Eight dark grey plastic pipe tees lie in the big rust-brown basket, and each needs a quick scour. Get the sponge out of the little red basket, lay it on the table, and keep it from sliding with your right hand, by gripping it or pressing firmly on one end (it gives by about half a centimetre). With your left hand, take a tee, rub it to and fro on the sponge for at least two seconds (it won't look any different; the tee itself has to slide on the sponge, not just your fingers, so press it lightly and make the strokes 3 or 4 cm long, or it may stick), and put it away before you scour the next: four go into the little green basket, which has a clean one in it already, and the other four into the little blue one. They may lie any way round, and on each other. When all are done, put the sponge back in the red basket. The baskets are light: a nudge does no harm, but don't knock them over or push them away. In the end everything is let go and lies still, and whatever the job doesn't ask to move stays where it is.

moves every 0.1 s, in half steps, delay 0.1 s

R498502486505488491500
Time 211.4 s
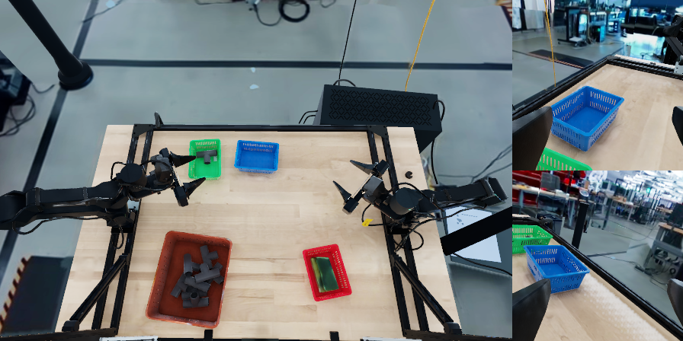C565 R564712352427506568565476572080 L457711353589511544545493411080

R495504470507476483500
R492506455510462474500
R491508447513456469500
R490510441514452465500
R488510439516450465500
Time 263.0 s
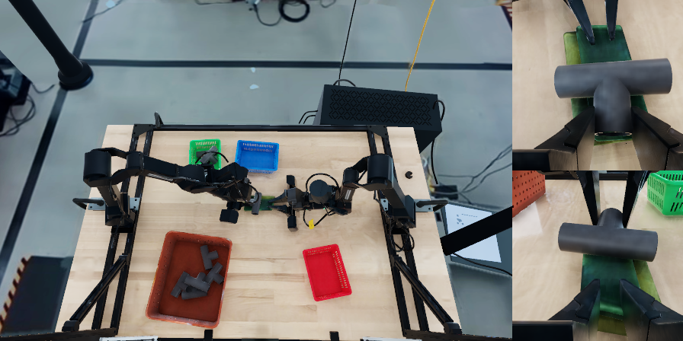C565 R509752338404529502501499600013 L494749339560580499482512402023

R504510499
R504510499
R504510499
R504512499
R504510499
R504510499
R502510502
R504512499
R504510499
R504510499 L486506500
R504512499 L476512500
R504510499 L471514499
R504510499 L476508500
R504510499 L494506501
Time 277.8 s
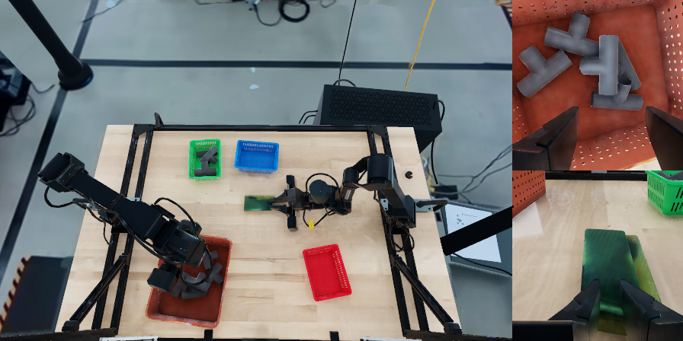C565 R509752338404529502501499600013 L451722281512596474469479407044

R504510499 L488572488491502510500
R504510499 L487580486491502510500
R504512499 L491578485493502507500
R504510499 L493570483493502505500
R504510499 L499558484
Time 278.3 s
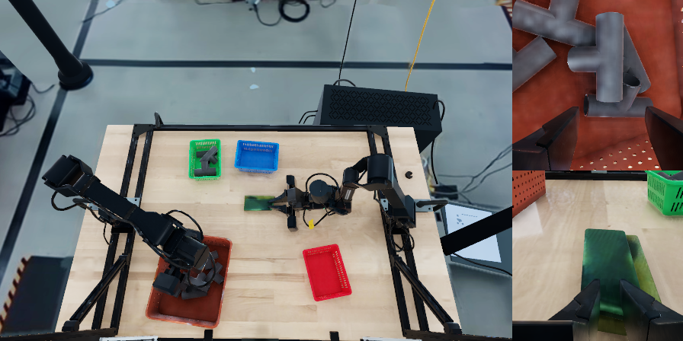C565 R509752338404529502501499600013 L448739278506594468469471409044

R504510501 L499550484
R504512499 L500536486
R504510499 L500528490
R504510499 L501516496500500502460
R504512499 L500508498500500502460
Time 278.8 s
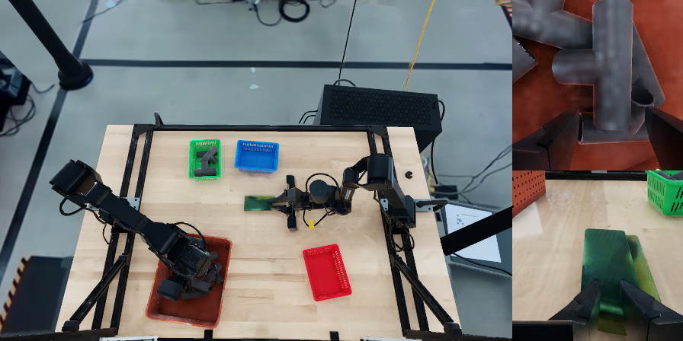C565 R509752338404529502501499600013 L448749275505594466470469410038

R504512499 L498502500500500500468
R504510499 L498500500500500500479
R504510499 L500500500500500500479
R504510499 L500500500500500500479
R504510499
R504512499
R504510499
R504512499
R504510499 L503482506
R504510499 L504464511504500499490
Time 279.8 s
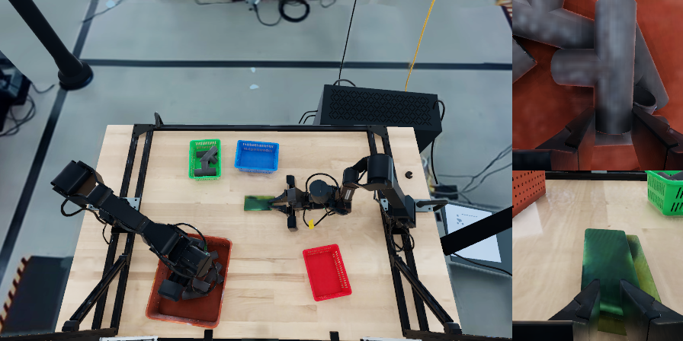C565 R509752338404529502501499600013 L448750275504594466470469410022

R504510499 L519436529509502494490
R504510499 L526422546513504494490
R504510501 L539410564519504491490
R504512499 L545408573521506490490
R504510499 L551422585524506488490
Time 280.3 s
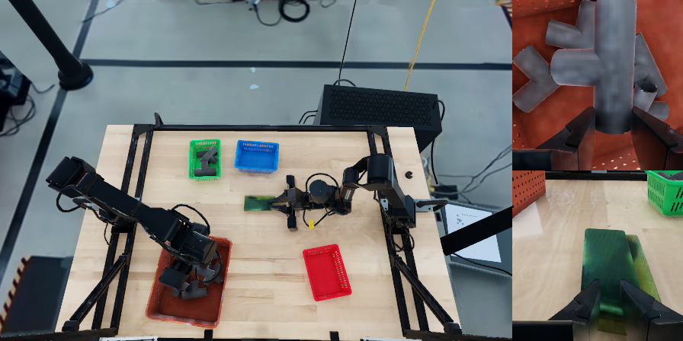C565 R509752338404529502501499600013 L454732285507597476466480408022

R504510499 L554438592526506487490
R504510499 L557466598528506487490
R504510499 L562484601528506487490
R504510501 L561510597527506489490
R504510499 L556524590525506490490
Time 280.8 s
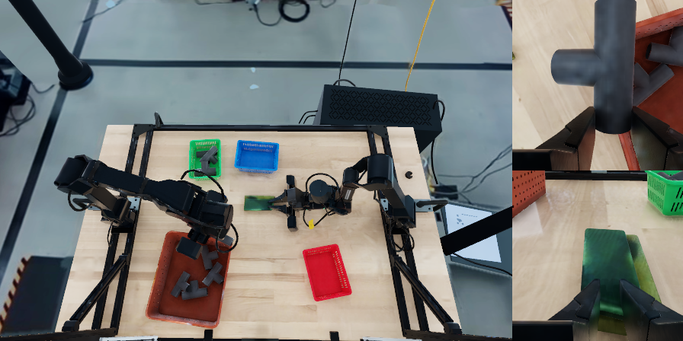C565 R509752338404529502501499600013 L468723308517599497460504408022

R504510499 L550542577519506493490
R504512499 L544552570515504495490
R504510501 L541558564513504496490
R504510499 L541558564513502494490
R504510499 L539558562513502494490
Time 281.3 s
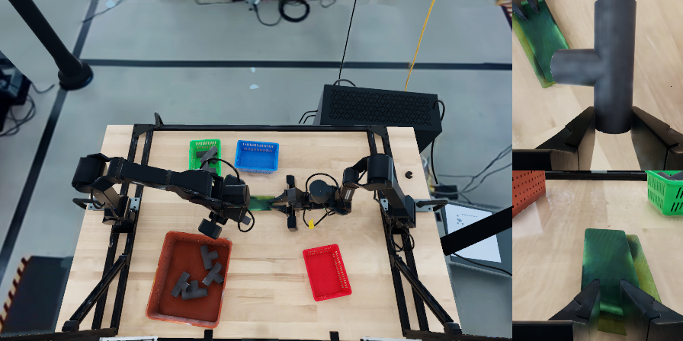C565 R509752338404529502501499600013 L480734326523597510456520412022

R504510499 L538556558511502496490
R504510499 L530552546508502497490
R504510499 L522548533506502499490
R504512499 L511538518
R504512499 L503530508
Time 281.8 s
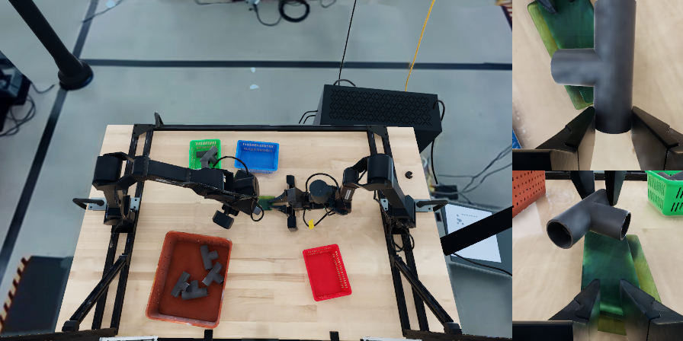C565 R509752338404529502501499600013 L487747337526595517456527414022

R504510499 L500516502
R504510499 L500506500
R504510499
R504510499
R504510499
R504512499
R504510499
R504510499
R504510499 L488504500
R504510499 L474514500
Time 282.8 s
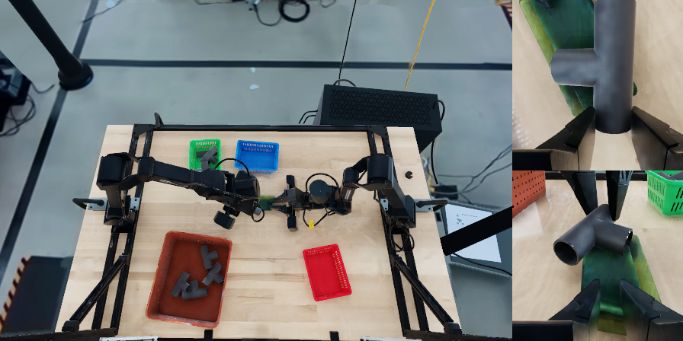C565 R509752338404529502501499600013 L487750338526595517456527415022

R504510499 L472514501
R504510499 L476508500
R504510499 L494502501
R504510499 L508502499
R504510501 L522502500
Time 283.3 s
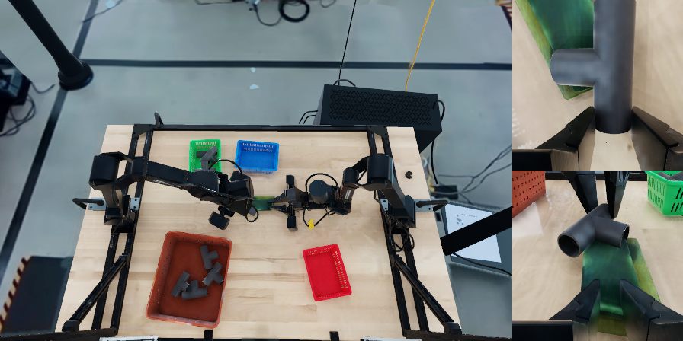C565 R509752338404529502501499600013 L484751338526595517456528415022

R504510499 L531500501
R504510499 L533500501
R504510501 L532498499
R504510499 L528500499
R504510499 L522500500
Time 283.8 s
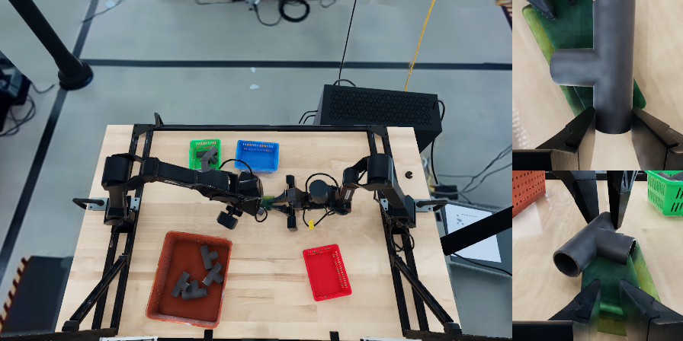C565 R509752338404529502501499600013 L491751338526595518456528415022

R504510501 L506500499
R504510499 L489500498
R504510499 L476502500
R504510499 L467504499
R504512499 L465502500
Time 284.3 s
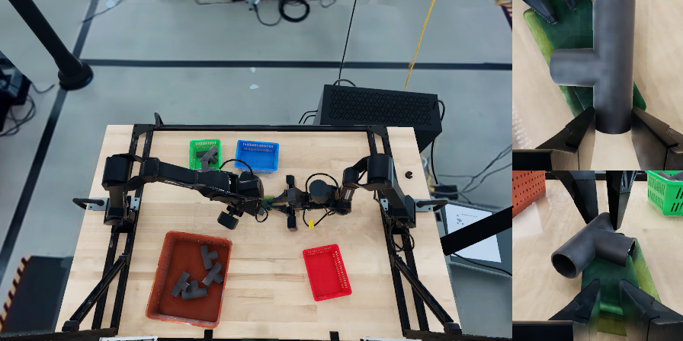C565 R509752338404529501501499600013 L490751338526595518456528415022

R506510499 L465502500
R504510501 L471504499
R504510499 L476504500
R504510499 L494502499
R504510499 L510502500
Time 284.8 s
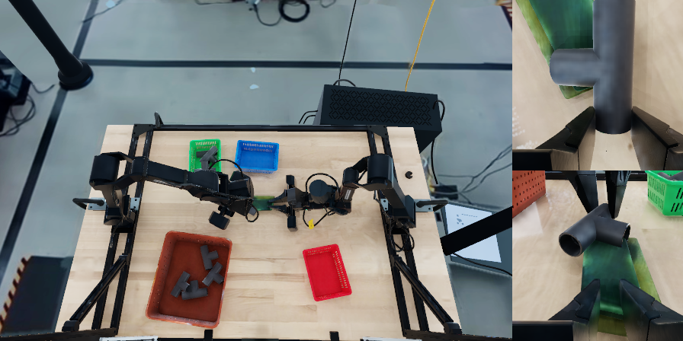C565 R509752338404529501501499600013 L483751338526595518456528415022

R504510499 L524500500
R504510499 L531500501
R504510499 L532500499
R504510499 L534498498
R504510499 L528498499
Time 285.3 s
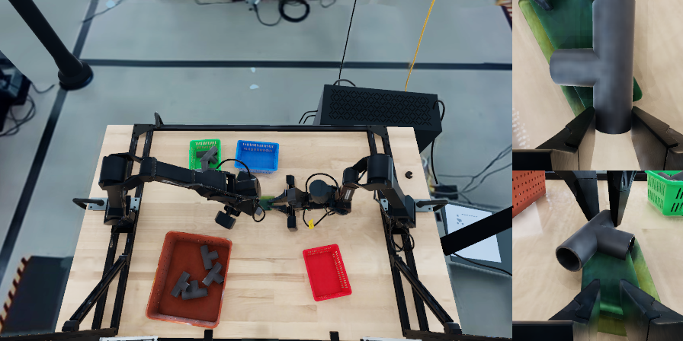C565 R509752338404529501501499600013 L489751338526595518456528415022

R504510499 L522500500
R504510499 L504502499
R504510499 L489500498
R504510499 L475502498
R504510499 L471502499
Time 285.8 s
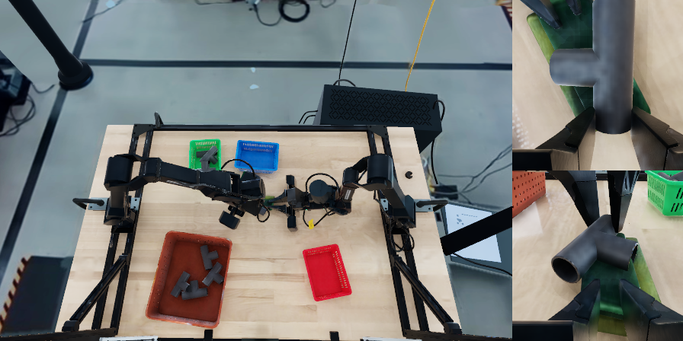C565 R509752338404528501501499600013 L491751338526595518456528415022

R504510499 L480504499
R504510499 L482504499
R504510499 L482502499
R504510499 L482502501
R504510499 L486502498
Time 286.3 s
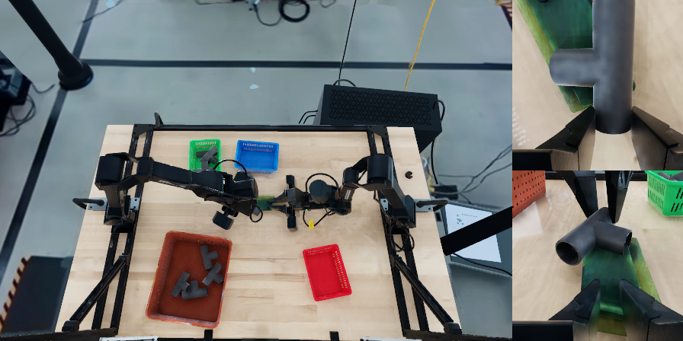C565 R509752338404529501501499600013 L486751338526595518456528415022

R504510499 L490502500
R504510499 L490502500
R504510499 L490502500
R504510501 L488502500
R504510499 L488502500
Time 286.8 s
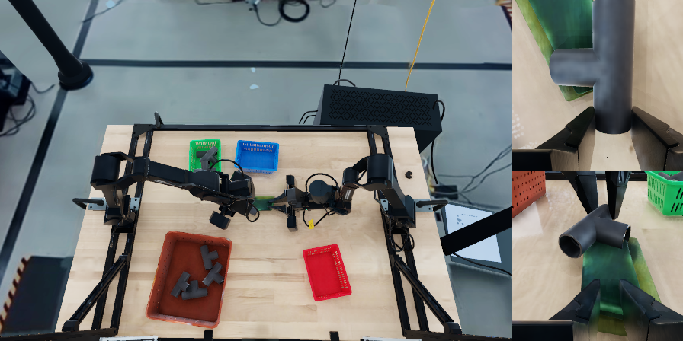C565 R509752338404529501501499600013 L484751338526595518456528415022

R504510499 L492502499
R504510499 L496502499
R504510499
R504510499
R504510499 L500500500
R504510499
R504510501
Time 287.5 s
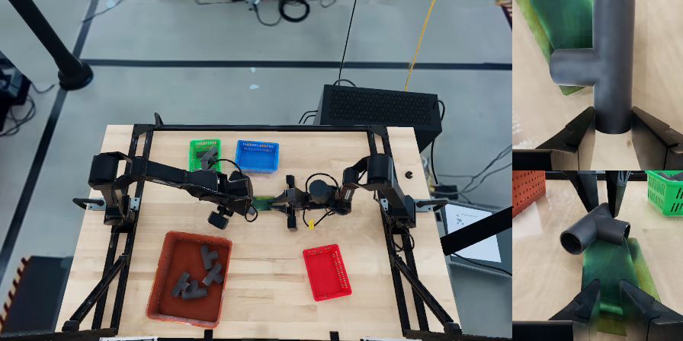C565 R509752338404529501501499600013 L483751338526595518456528415022

R504510499
R504510499
R504510499
R504510499
R504510499
R504510499
R504510499
R504510501
R504510501
R504510499
R504512501 L496484503498496498490
R504510499 L491468508496492499490
R504510499 L477452522487478498490
R504510499 L469444534481466495490
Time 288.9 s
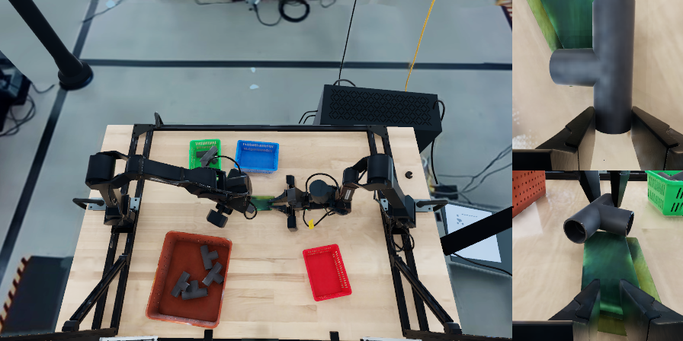C565 R509752338404529501501499600013 L481748339525595516459526412022

R504510499 L455444548475452494490
R504510499 L449444555470446493490
R504510501 L443444560468442493490
R504510501 L443444558468440493490
R504510499 L445454558468440493490
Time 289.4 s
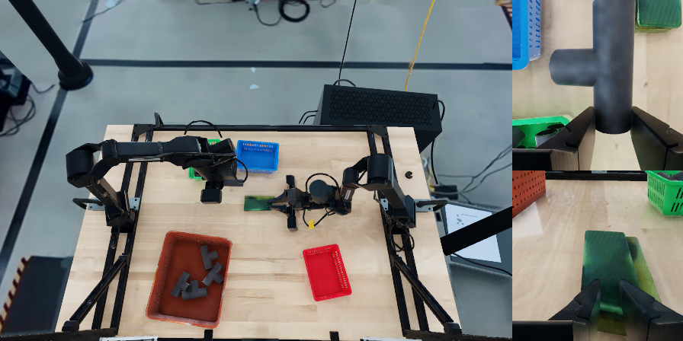C565 R509752338404529501501499600013 L470734352525597505503504400022

R504512499 L447464560468442493490
R504510499 L445480560468442493490
R504510499 L445488560470442493490
R504510501 L447502556473446495490
R504510499 L449510557475450494490
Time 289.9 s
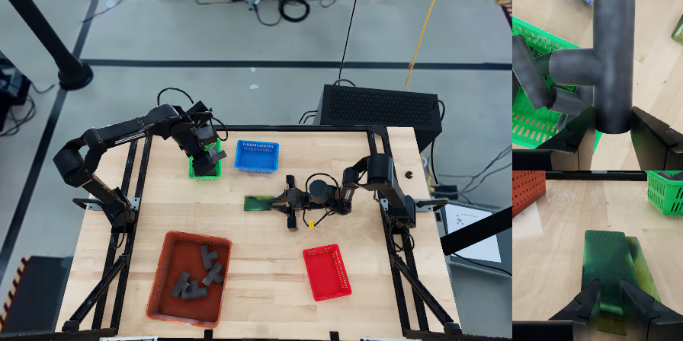C565 R509752338404529501501499600013 L457728367530595493551478417022

R504510499 L452528553481464495490
R504510499 L457538548487476496490
R504510501 L470546536494488499490
R504510499 L478546526498494500490
R504510499 L488538512
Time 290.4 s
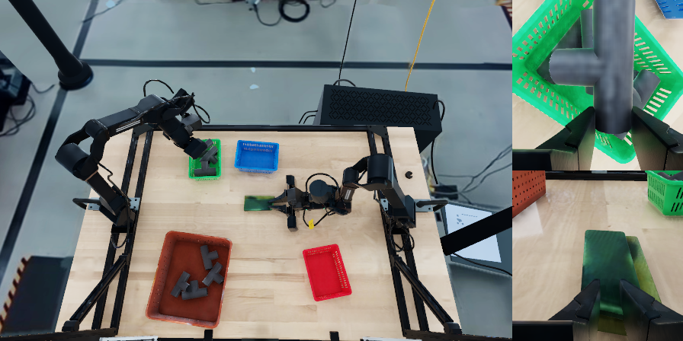C565 R509752338404529501501499600013 L447736378535593489569467435022

R504510499 L495528505
R504510499 L500514502500500500515
R504510499 L500506500500500500515
R504510501 L500500500500500500513
R504510501
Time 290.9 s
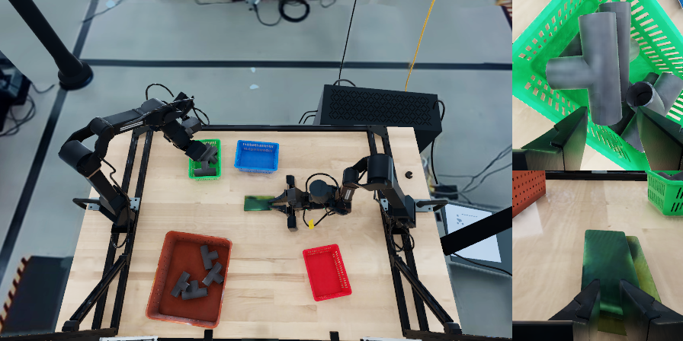C565 R509752338404529501501499600013 L446741379534593489569467435034

R504510499
R504510499
R504510499
R504510499
R504510499
R504510501
R504512501 L500482500
R504510499 L500466498
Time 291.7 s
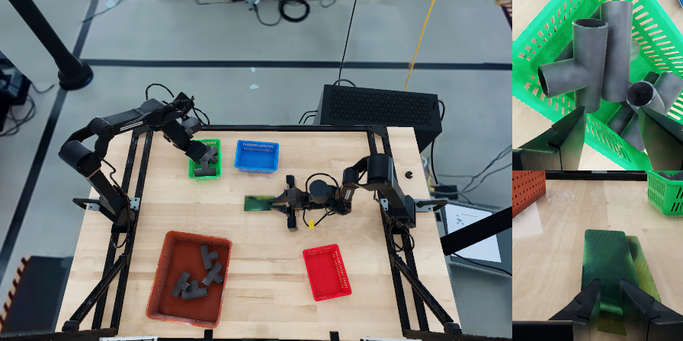C565 R509752338404529501501499600013 L446740379534593489569467435035

R504510499 L503454491509498505500
R504510499 L504450485518496509500
R504510499 L506452475527492516508
R504510501 L505456473532490521508
R504510499 L507466470530490521508
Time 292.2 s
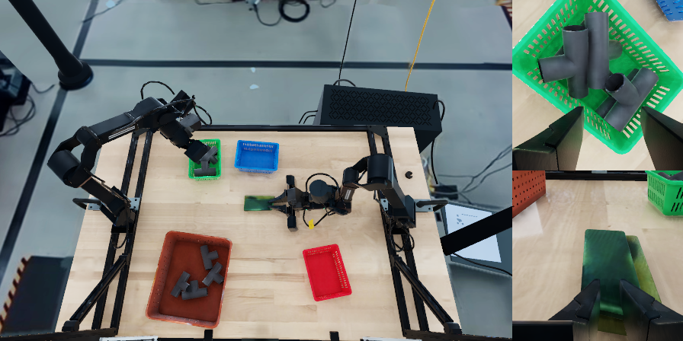C565 R509752338404529501501499600013 L447729376527596503572482434040

R504510499 L506472475528492520500
R504510499 L504486485516496509500
R504510499 L501496496
R504510501
R504510501
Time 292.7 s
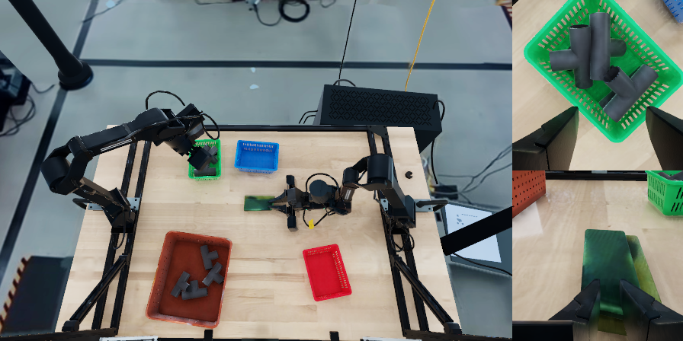C565 R509752338404529501501499600013 L448725372517597519576499435045

R504510499
R504510499
R504510499
R504510501
R504510501 L505500473498500498500
R504510499 L507502444
R504510499 L510502415495498497500
R504510499 L511504399493496495500
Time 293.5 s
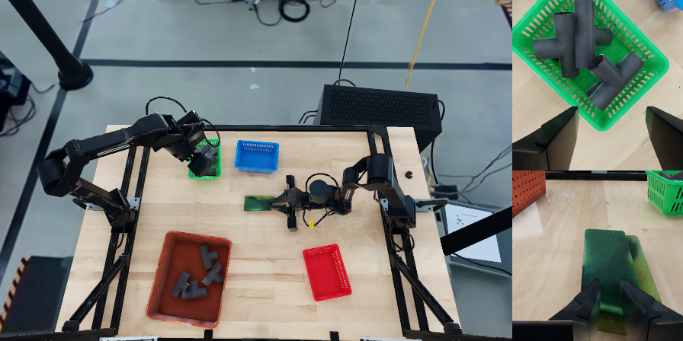C565 R509752338404529501501499600013 L449725365518597518576498435045

R504510501 L515504386491496495500
R504510499 L514504382491496495500
R504510499 L514502380491498495500
R504510499 L512502382491498495500
R504510501 L514502380491496495500
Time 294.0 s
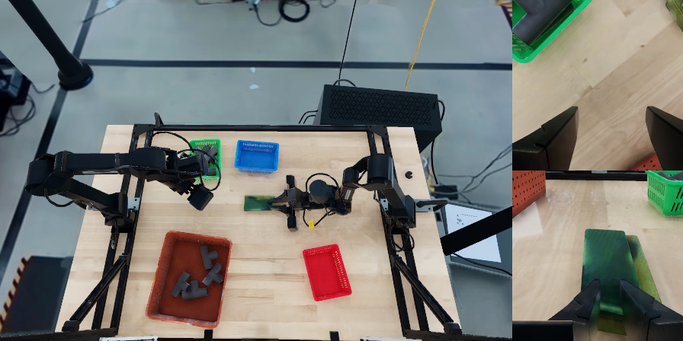C565 R509752338404529501501499600013 L452725336521597512577491437045

R504510499 L512504382491496495500
R504510499 L514502380491496495500
R504510499 L514500382491496495500
R504512499 L516500380493498495500
R504510499 L514500380493498497500
